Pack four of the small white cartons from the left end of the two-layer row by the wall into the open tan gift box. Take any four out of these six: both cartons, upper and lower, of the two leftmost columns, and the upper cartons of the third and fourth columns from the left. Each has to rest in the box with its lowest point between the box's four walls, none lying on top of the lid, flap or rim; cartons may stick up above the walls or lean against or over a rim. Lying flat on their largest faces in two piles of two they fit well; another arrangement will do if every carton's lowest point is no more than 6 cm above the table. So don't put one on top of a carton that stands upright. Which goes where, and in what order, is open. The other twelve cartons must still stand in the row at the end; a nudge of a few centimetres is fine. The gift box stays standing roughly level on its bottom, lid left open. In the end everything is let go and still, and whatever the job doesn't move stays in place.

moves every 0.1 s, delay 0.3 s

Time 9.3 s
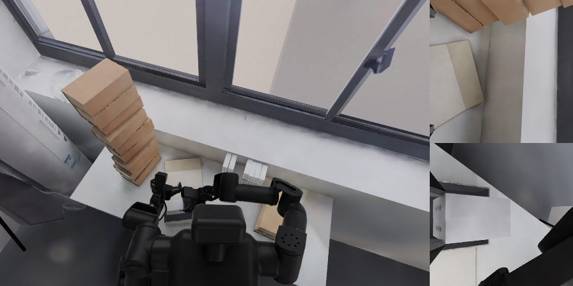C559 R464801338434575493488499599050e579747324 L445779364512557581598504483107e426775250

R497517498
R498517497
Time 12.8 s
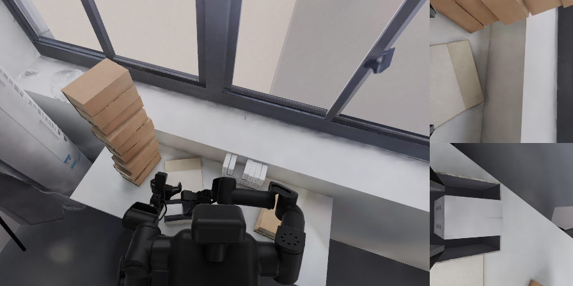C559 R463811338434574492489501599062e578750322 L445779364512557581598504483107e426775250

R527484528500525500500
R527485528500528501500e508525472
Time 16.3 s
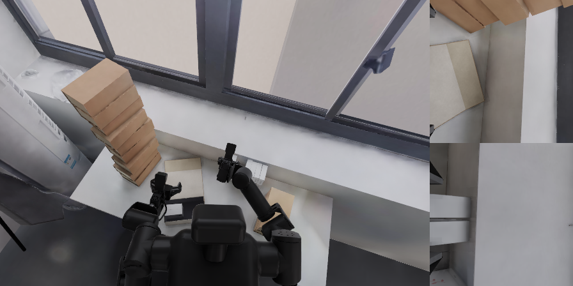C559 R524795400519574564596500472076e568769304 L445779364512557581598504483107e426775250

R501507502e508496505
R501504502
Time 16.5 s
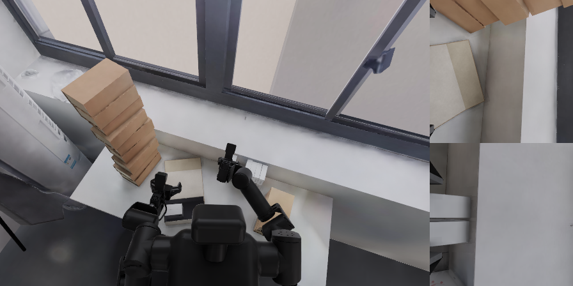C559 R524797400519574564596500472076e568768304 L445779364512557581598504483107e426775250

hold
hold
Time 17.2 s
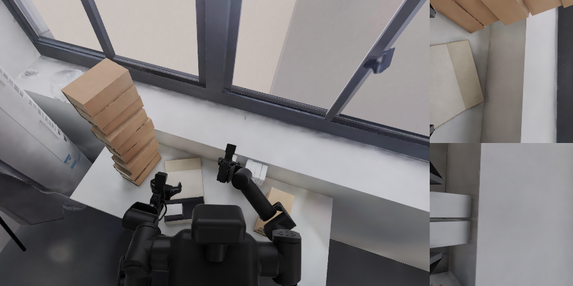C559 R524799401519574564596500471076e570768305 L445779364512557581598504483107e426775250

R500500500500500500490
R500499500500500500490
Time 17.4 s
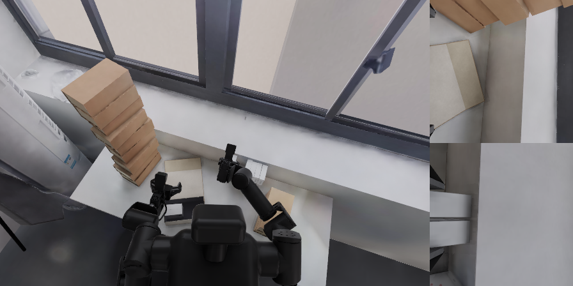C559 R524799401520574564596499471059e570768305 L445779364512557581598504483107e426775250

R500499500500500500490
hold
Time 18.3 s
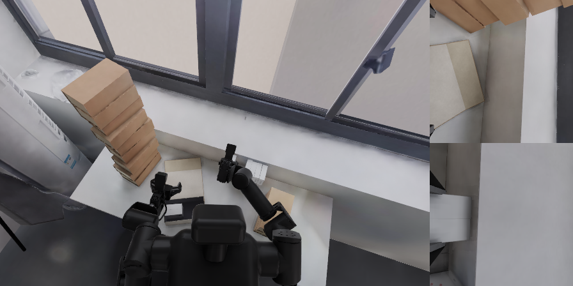C559 R524799401520574564596499471052e570768305 L445779364512557581598504483107e426775250

R486491475500488500490
R480494471500480500490
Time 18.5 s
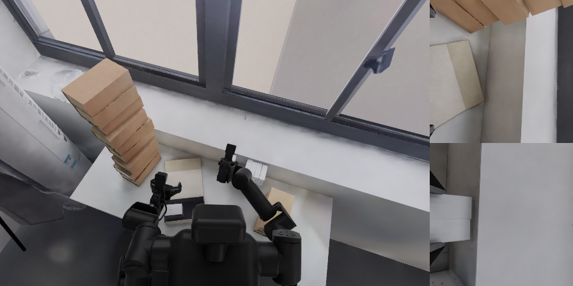C559 R524797400519574564596500472052e570768304 L445779364512557581598504483107e426775250

R478498469500475500490e527495495
R476500469500472500490
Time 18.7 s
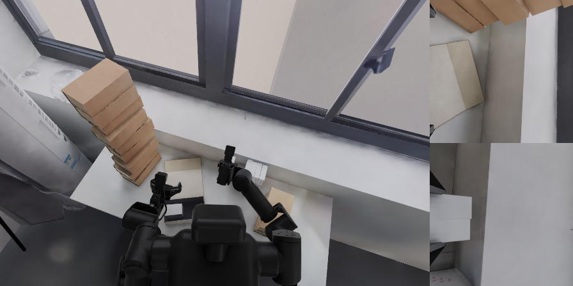C559 R521795395515574565597500478052e572768303 L445779364512557581598504483107e426775250

R476501470500471499490
R476500471500471499490
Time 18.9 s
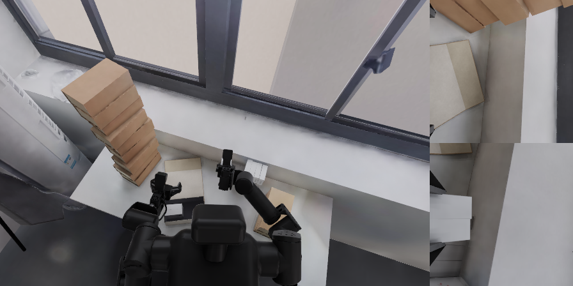C559 R516794389504574567600500494052e577768301 L445779364512557581598504483107e426775250

R476500471500471500490
R476499471501471500490
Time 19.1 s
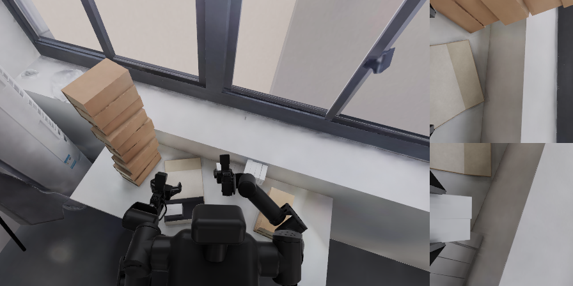C559 R511794383489575566599500515052e582766301 L445779364512557581598504483107e426775250

R477499472501472499490
R477500471501472499490e507489510
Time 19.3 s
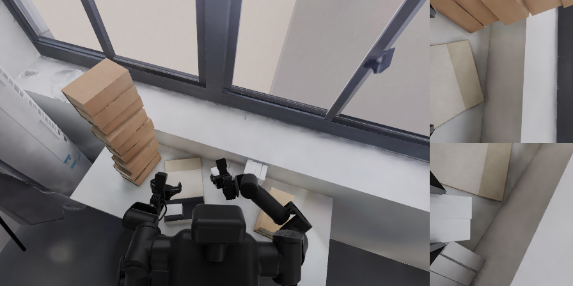C559 R505794377475575561593501537052e586763302 L445779364512557581598504483107e426775250

R477500472501471499490e506488511
R476500470500471500490
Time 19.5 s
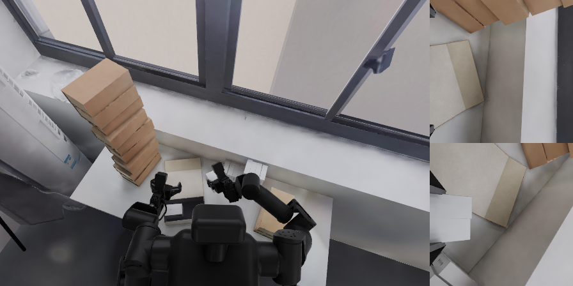C559 R500794370462575555583501556052e590761303 L445779364512557581598504483107e426775250

R476499471501471500490
R477500471501471499490
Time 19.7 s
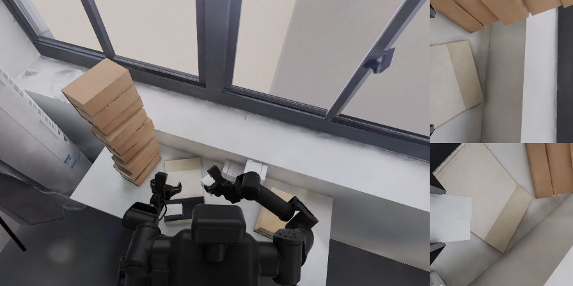C559 R494794364451575546569501572052e591758306 L445779364512557581598504483107e426775250

R477500471501471499490
R477500471501471500490
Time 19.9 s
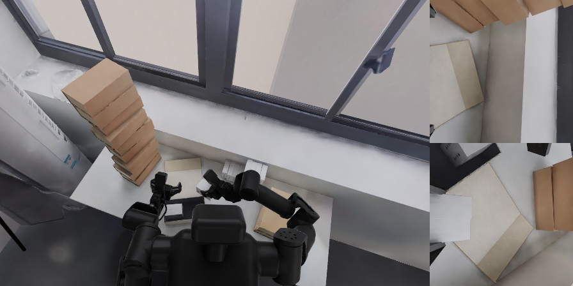C559 R489794358442574534552501586052e592755309 L445779364512557581598504483107e426775250

R478500472500473500490
R479501474500475499490
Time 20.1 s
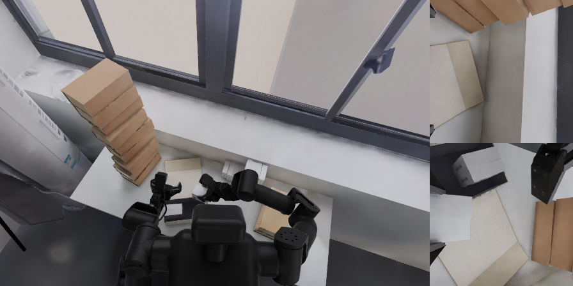C559 R483794351436574521532501595052e593751313 L445779364512557581598504483107e426775250

R485501483501482499490
R492501490501489499490
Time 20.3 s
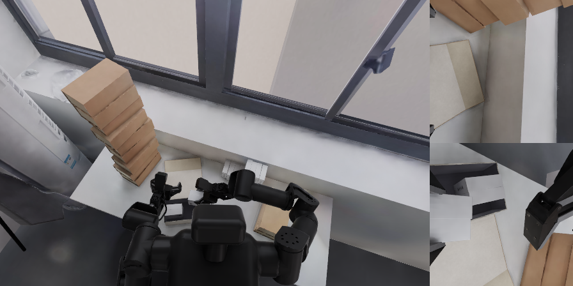C559 R478794345433574507511501599052e592746318 L445779364512557581598504483107e426775250

R497501496500495500490e497501501
R498501499e499504498
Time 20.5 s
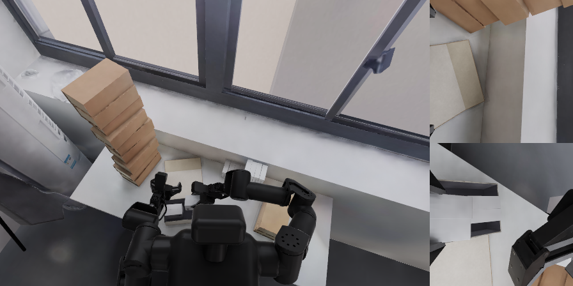C559 R474794340433574496494501600052e590743322 L445779364512557581598504483107e426775250

hold
hold
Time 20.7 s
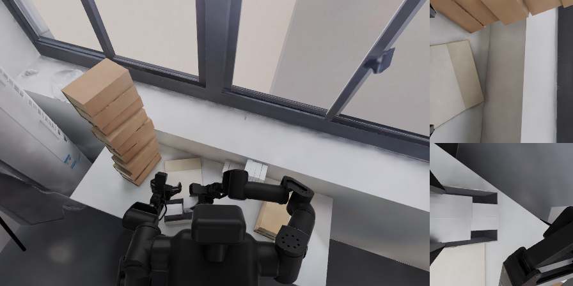C559 R473794339434575492488500599052e588742323 L445779364512557581598504483107e426775250

hold
hold
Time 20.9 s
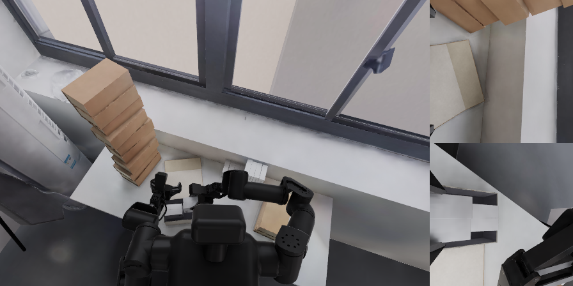C559 R473794338434574491487501599052e588743323 L445779364512557581598504483107e426775250

R499511500501501500490
R499522500
R501532497
R501531497
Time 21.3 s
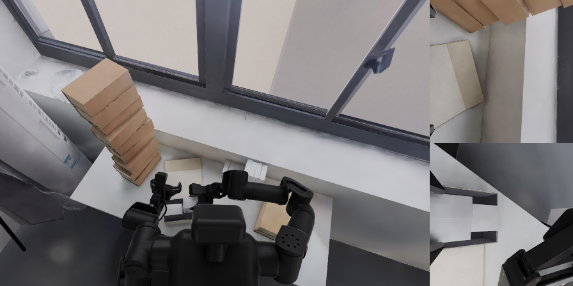C559 R473795339433574492488500599052e588743323 L445779364512557581598504483107e426775250

R501523497
R501519497
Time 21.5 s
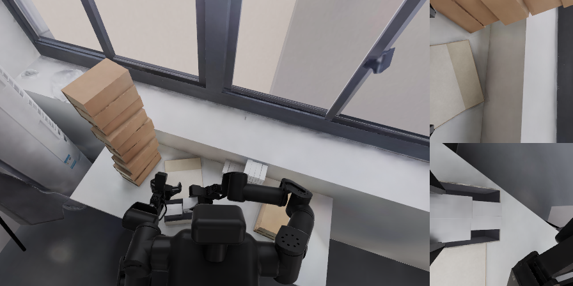C559 R472800339433574493488499599052e588745322 L445779364512557581598504483107e426775250

R500517498
R501516498
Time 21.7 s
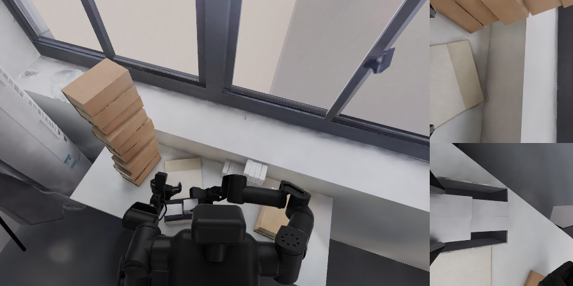C559 R473805339433574493488499599052e587747321 L445779364512557581598504483107e426775250

R500512498
R501510499
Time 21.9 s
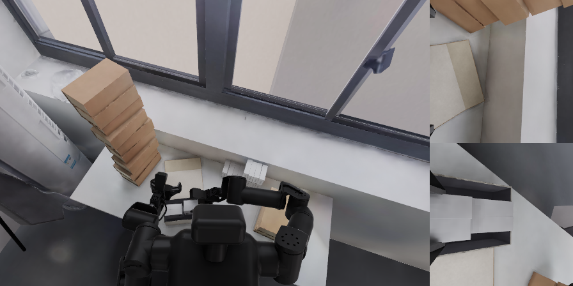C559 R473809339433574493488499599052e587748320 L445779364512557581598504483107e426775250

R500508498
R500508499
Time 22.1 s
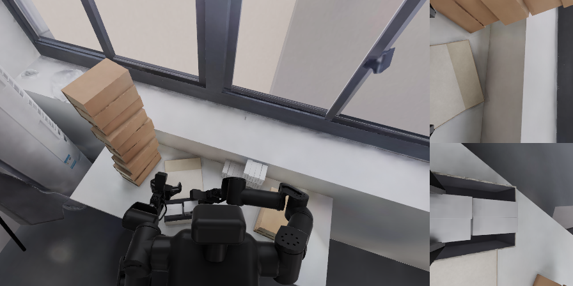C559 R473811339433574493488499599052e587748319 L445779364512557581598504483107e426775250

R500508498
R501508498
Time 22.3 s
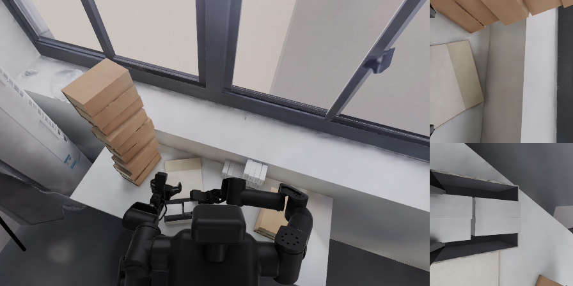C559 R473813339434574493488500599052e587749319 L445779364512557581598504483107e426775250

R500507498
R500505499
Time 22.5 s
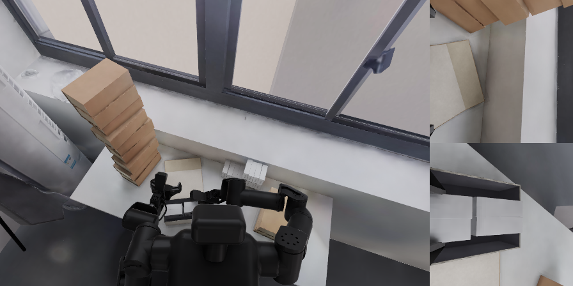C559 R473814339433574493488499599052e586749319 L445779364512557581598504483107e426775250

R500502499
hold
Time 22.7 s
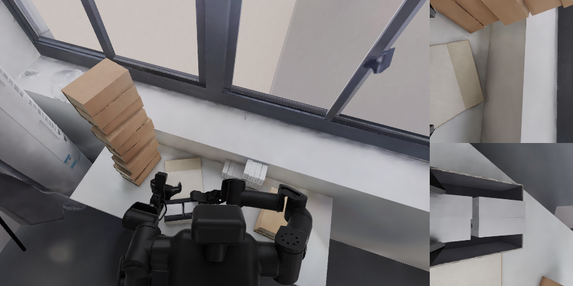C559 R473816339434574493489500599052e586750319 L445779364512557581598504483107e426775250

hold
hold
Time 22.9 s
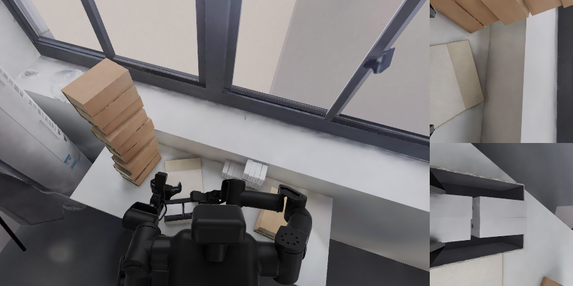C559 R473816339434574493488500599052e586750319 L445779364512557581598504483107e426775250

hold
R500501499500500500514
R500501499500500500512
R501501499500500500509
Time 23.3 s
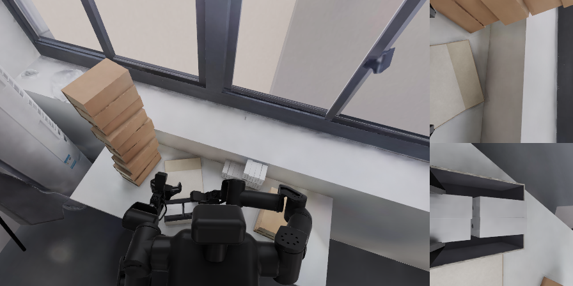C559 R473816339434574492488500599052e586750319 L445779364512557581598504483107e426775250

R501501500
hold
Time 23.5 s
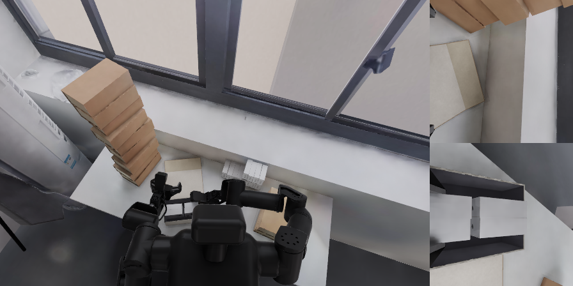C559 R473817339434574492488500599058e586750319 L445779364512557581598504483107e426775250

hold
hold
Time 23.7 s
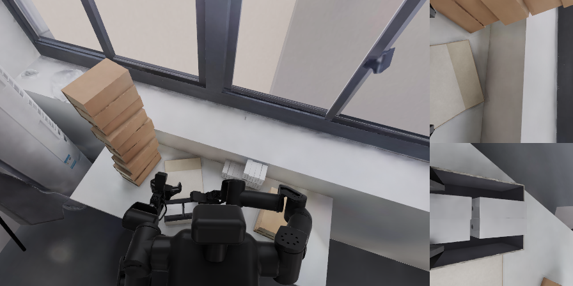C559 R473817338433574492488500599063e586750318 L445779364512557581598504483107e426775250

R501489500
R500477500
R498462503
R499456503
R499450504
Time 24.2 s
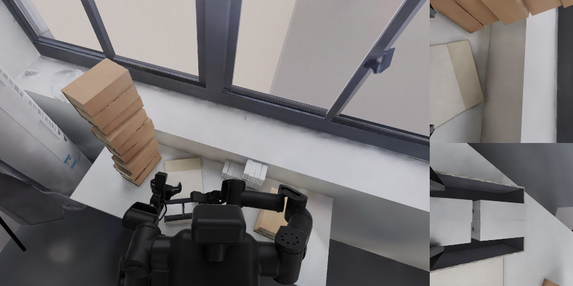C559 R473815338434575492488501599063e587749319 L445779364512557581598504483107e426775250

R499448504
R498467504
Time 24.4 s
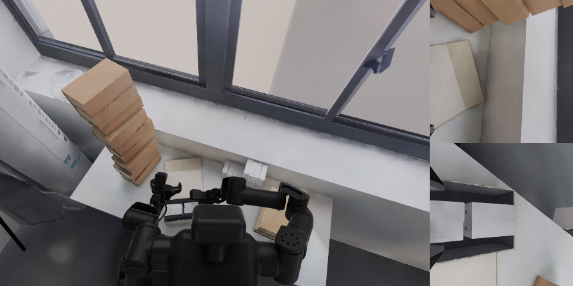C559 R473807337434575492488501599063e587747320 L445779364512557581598504483107e426775250

R498488503e498501500
Re499504498
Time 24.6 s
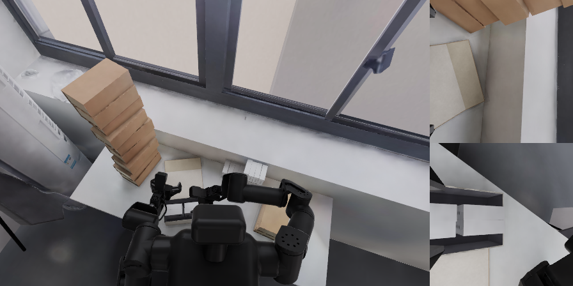C559 R473797337434575491488501599063e588744322 L445779364512557581598504483107e426775250

R499498499
R499498500
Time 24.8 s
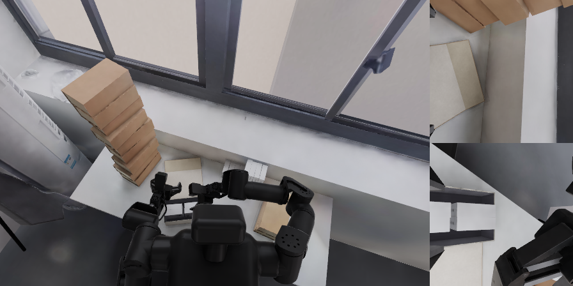C559 R473792339434574493488500599063e588743323 L445779364512557581598504483107e426775250

hold
hold
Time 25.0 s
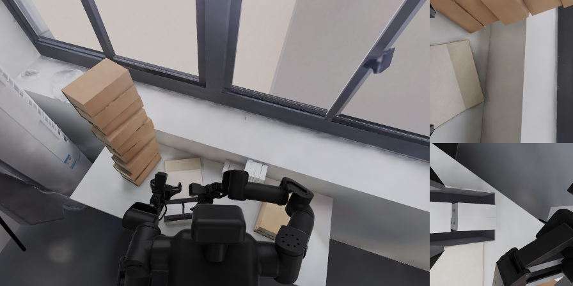C559 R473792338434574493489500599063e588744323 L445779364512557581598504483107e426775250

hold
hold
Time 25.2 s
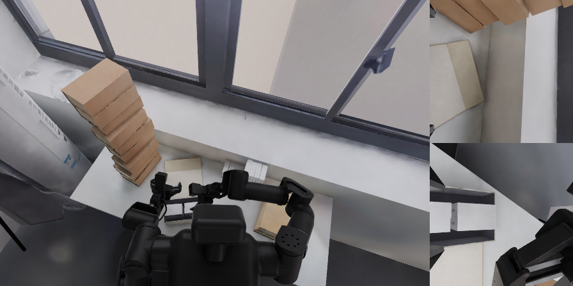C559 R473792338434574493488500599063e588744323 L445779364512557581598504483107e426775250

hold
hold
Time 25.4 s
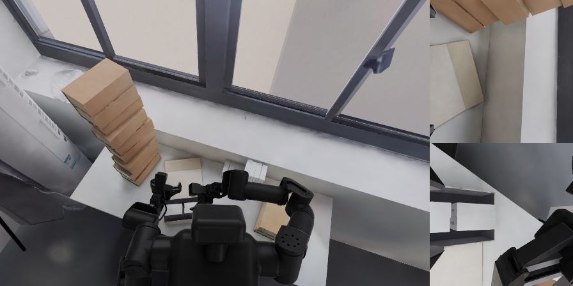C559 R473792338434574493488500599063e588744323 L445779364512557581598504483107e426775250

hold
hold
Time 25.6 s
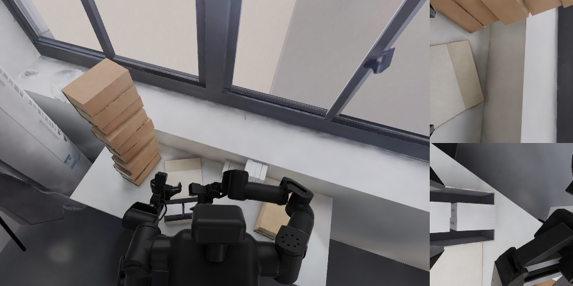C559 R473792338434574493488500599063e588744323 L445779364512557581598504483107e426775250

hold
hold
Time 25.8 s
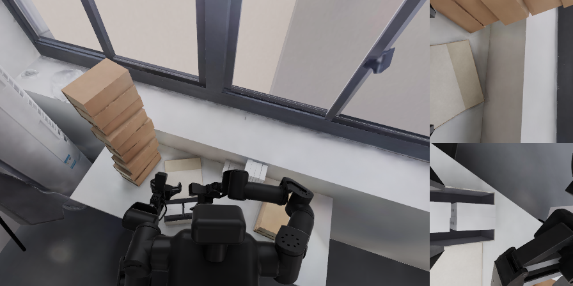C559 R473792338434574493488500599063e588744323 L445779364512557581598504483107e426775250

hold
hold
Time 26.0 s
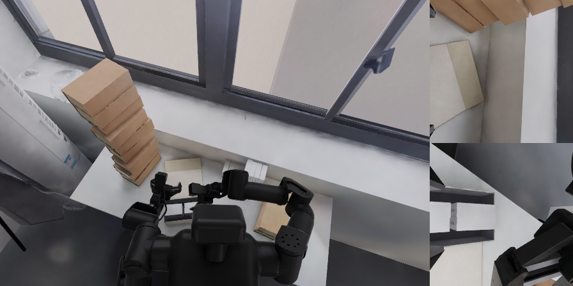C559 R473792338434574492488500599063e588744323 L445779364512557581598504483107e426775250

hold
hold
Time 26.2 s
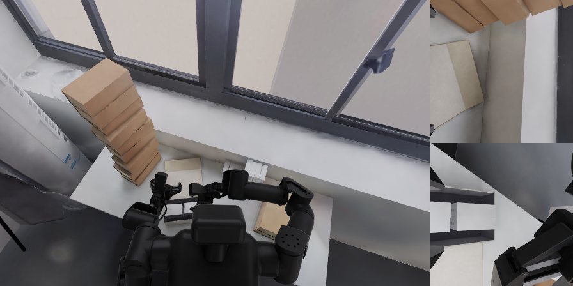C559 R473792338434574492488500599063e588744323 L445779364512557581598504483107e426775250

done
